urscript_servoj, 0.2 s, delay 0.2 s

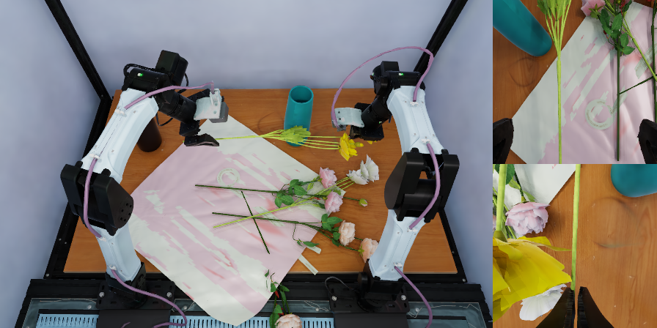R joints -4 113 109 -78 -13 -94, 410 -290 186, 16 22 -96, 99 1 16, 2. L joints -18 106 112 -74 35 74, 368 93 276, 13 -63 -76, -97 6 -22, 87. Camera -173 -5 959, 53 2 -85, 2 -100 -2
servoj([-0.0673, 1.9663, 1.9081, -1.3559, -0.2247, -1.6414]) # right
rq_move(250) # right
servoj([-0.3060, 1.8531, 1.9597, -1.2839, 0.6024, 1.2948]) # left
rq_move(2) # left

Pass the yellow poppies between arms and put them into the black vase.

servoj([-0.0673, 1.9663, 1.9042, -1.3560, -0.2247, -1.6414]) # right
rq_move(255) # right
servoj([-0.3325, 1.9240, 2.0417, -1.4421, 0.6116, 1.3577]) # left
rq_move(0) # left
